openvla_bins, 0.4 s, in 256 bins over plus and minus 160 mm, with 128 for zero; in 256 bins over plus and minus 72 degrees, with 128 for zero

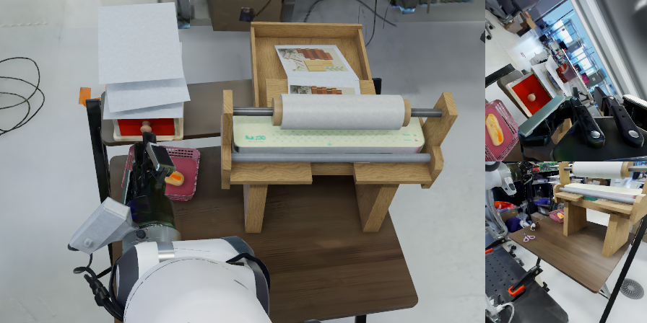R -164 -29 908, -16 -84 52, 56 -51 -66, 31. Camera 1093, 6 -54 -84

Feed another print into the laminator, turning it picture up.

122 85 154 135 149 103 88
